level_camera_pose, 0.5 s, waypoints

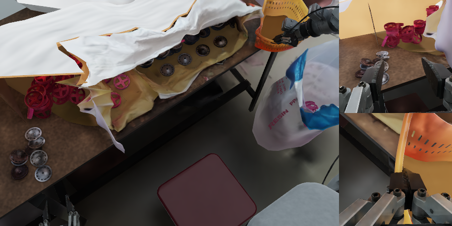R 391 1037 783, -52 81 27, 25 -17 96, 3. L -308 932 168, -31 27 91, 95 3 32, 49. Camera 1124, 0 91 42, 100 0 0
R598759446448581527525483596003 L423733292469527591595503532049

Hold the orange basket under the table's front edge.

R598759426446581524519484597000 L423733292469527591595503531037
